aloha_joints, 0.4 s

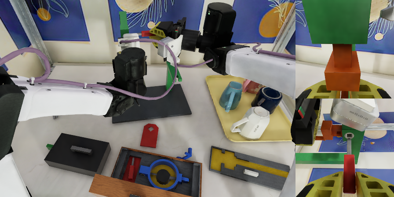R joints 21 106 86 21 -50 -89, 448 6 343, 33 95 0, 1 0 100, 12. L joints -42 103 66 35 -57 0, 453 92 272, 97 25 -3, 25 -97 -3, 8. Camera -81 -9 606, 70 4 -71, 5 -100 -1
[-0.731, 1.791, 1.147, 0.614, -0.986, 0.000, 0.08, 0.374, 1.854, 1.493, 0.367, -0.871, -1.559, 0.13]

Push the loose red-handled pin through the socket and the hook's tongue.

[-0.729, 1.743, 1.158, 0.614, -0.976, -0.009, 0.00, 0.374, 1.854, 1.493, 0.367, -0.871, -1.559, 0.00]
